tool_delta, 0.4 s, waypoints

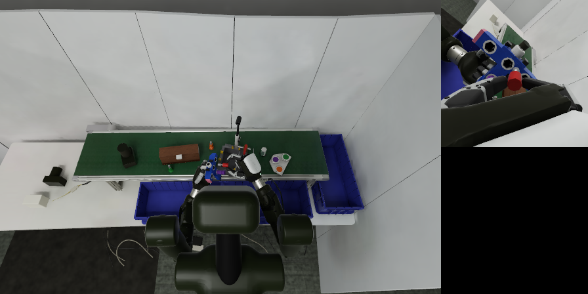R 7 982 482, -93 33 19, -9 -68 73, 18, tips -5 127 169, -7 165 175, -15 118 112, -34 121 109, -54 124 107. L -98 1023 490, 25 -97 -5, 23 1 97, 22, tips 5 131 166, 8 174 170, 20 125 109, 38 127 108, 58 129 106. Camera 1270, -2 86 51, 100 2 0

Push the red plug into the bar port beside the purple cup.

R506491505502500502482t500500500l500500500 L500501500500500500478t500499501i500499500
